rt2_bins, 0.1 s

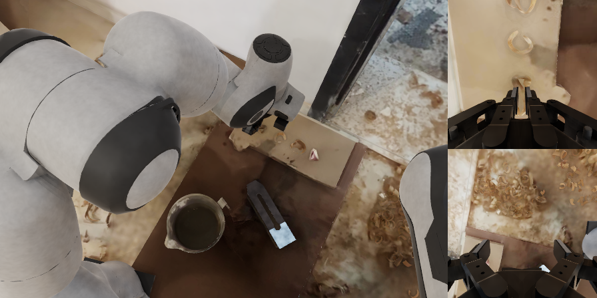R 295 -339 260, 0 0 -100, -100 0 0, 85. L 474 -2 41, 0 1 -100, -97 26 0, 10. Camera 59 -19 946, 34 8 -94, 24 -97 0

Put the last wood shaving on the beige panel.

0 128 128 128 128 128 128 0 128 128 128 128 128 128 254
